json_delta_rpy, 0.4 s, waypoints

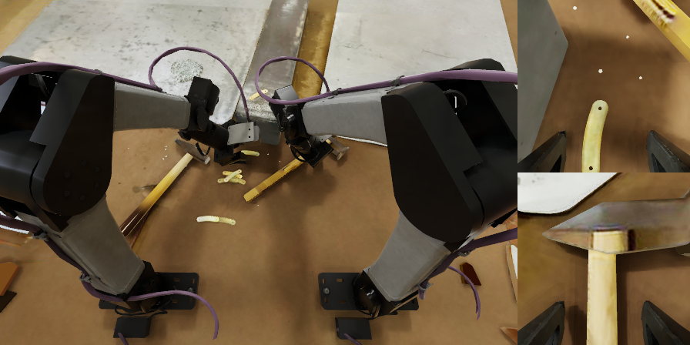R 351 -156 20, 27 -40 -87, -80 -60 3, 50. L 340 34 25, 3 -64 -77, -100 -3 -1, 53. Camera 50 -2 562, 39 0 -92, 0 -100 0

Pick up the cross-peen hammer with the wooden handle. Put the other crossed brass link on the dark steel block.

{"right": {"position": {"x": 0.8, "y": 0.5, "z": -1.4}, "rotation": {"roll": 0.3, "pitch": -1.2, "yaw": -0.3}}, "left": {"position": {"x": -3.1, "y": 0.0, "z": -14.1}, "rotation": {"roll": 0.5, "pitch": 1.5, "yaw": -0.5}, "grip": 0.61}}
